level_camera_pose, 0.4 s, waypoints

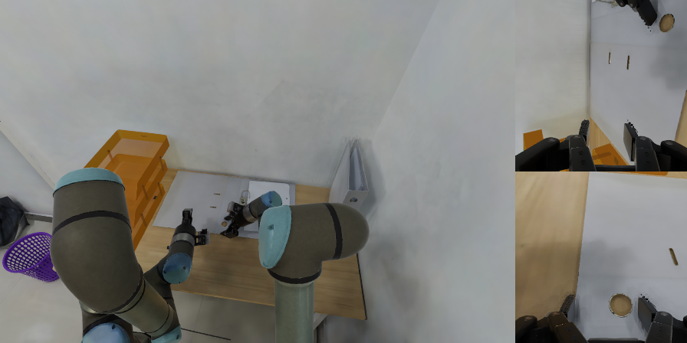R -110 973 580, -63 77 11, 11 -5 99, 69. L -243 854 555, -12 44 89, -5 89 -45, 40. Camera 986, 3 73 69, 100 -4 0
R472743395437577511511495599069 L439714389488544589495589455040

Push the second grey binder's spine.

R473744396437577511511495599069 L439713389488544589495589455040
